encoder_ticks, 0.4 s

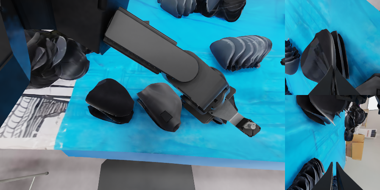R joints -79 81 101 -83 25 -12 -70, 489 -397 180, 16 88 -45, 13 43 89, 6. L joints 88 2 -111 110 42 -8 -47, 375 -177 115, 17 -55 -82, -58 62 -53, 2. Torso joints 100. Base. Camera 217 25 451, 50 0 -86, 0 -100 0
1151,2975,3193,1107,2331,1915,1251,6,3048,2074,786,3301,2531,1957,1508,2,100,0,0,2048

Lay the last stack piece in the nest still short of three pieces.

1151,2975,3193,1107,2331,1917,1251,6,3042,2073,786,3298,2529,1957,1508,0,100,0,0,2048
